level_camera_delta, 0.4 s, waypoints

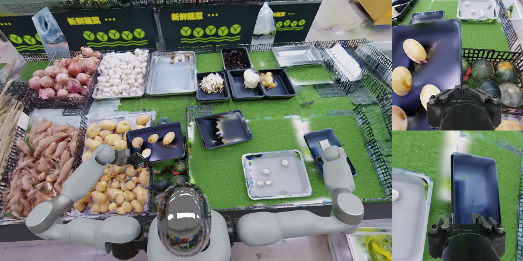R 743 1270 595, 33 87 36, 90 -40 15, 43. L -275 1228 554, 62 76 21, 15 15 -98, 3. Camera 1363, -1 85 53, 100 1 0

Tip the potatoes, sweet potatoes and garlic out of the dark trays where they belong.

R500500500500500501501 L498478474483462487497
